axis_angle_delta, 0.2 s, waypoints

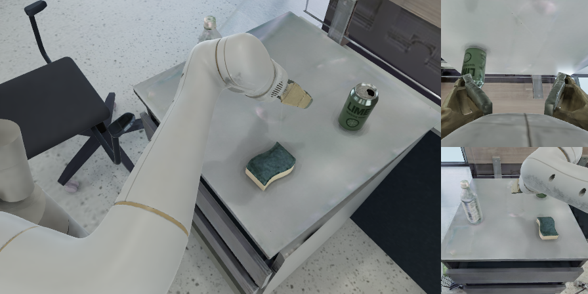R 601 -84 141, 71 7 -70, -8 100 1, 108. Camera 170 -408 669, 34 45 -83, 80 -61 0

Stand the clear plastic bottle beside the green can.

position: -2.3 2.9 0.4; rotation: 0.14 -0.59 0.80 2.3; gripper: 11.2
